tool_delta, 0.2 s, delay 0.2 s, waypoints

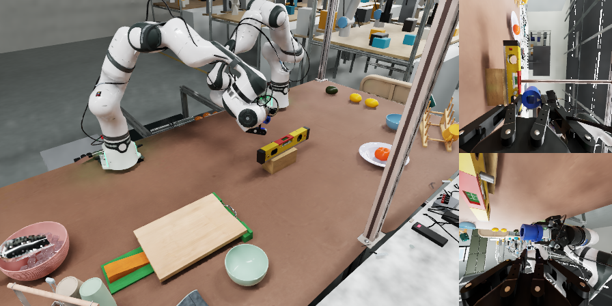R 152 602 1288, 26 33 91, -96 -1 28, 23. L 138 656 1315, 66 1 -75, 0 -100 -1, 48. Camera 857, -1 55 84, 100 1 0

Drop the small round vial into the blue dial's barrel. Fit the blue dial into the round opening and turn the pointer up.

R484494466497505490501 L499500497500500500460
